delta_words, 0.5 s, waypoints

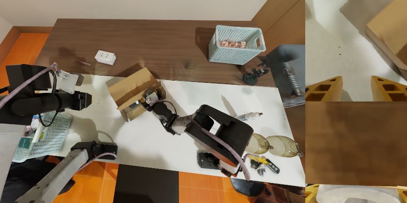R -51 566 234, -52 24 82, 82 -10 56, 61. L -309 418 164, 7 89 45, 99 0 -15, 31. Camera 611, -3 95 32, 100 4 0

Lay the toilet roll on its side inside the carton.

R right 3 down 3 away 3 tipright 1 close 7 L right 0 close 1
